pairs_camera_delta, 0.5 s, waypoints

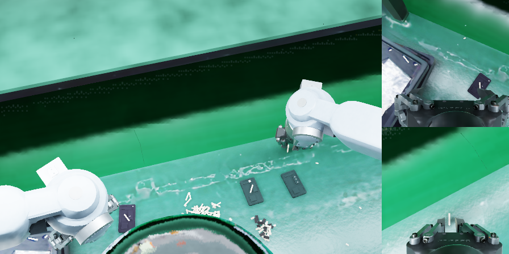R 254 53 1148, 6 29 96, 97 20 -12, 19. L -217 208 926, -16 33 93, 78 -54 33, 101. Camera 1021, 0 -52 -85

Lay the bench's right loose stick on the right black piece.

R: position x=+0 y=+4 z=+2 rotation rx=+0.1 ry=+0.0 rz=+0.1 grip=-9 | L: position x=+0 y=+0 z=+0 grip=+2
